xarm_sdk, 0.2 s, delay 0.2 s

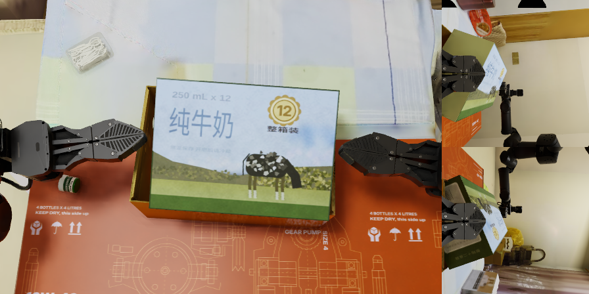R 362 -170 204, 17 98 2, 98 -18 7, 0. L 382 138 204, 15 -99 3, -99 -15 -7, 0. Camera 160 -2 845, 31 2 -95, 1 -100 -2
right.set_servo_cartesian([362.1, -170.4, 204.0, 71.3, -85.6, -171.4])
right.set_gripper_position(0)
left.set_servo_cartesian([382.5, 137.6, 203.9, -65.1, -85.5, 163.7])
left.set_gripper_position(0)

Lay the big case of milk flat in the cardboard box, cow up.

right.set_servo_cartesian([358.0, -170.1, 188.3, 76.8, -75.4, -181.7])
left.set_servo_cartesian([378.8, 137.2, 187.6, -70.1, -75.5, 173.2])
